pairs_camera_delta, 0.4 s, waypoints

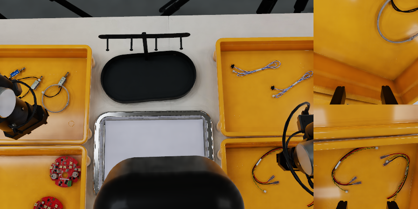R 366 143 950, 9 22 97, 100 1 -9, 42. L -342 55 1016, 8 16 98, 85 -53 2, 42. Camera 1095, 0 -24 -97

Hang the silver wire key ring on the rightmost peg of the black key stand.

L: position x=-2 y=-54 z=+36 rotation rx=-5.5 ry=-8.2 rz=-18.6
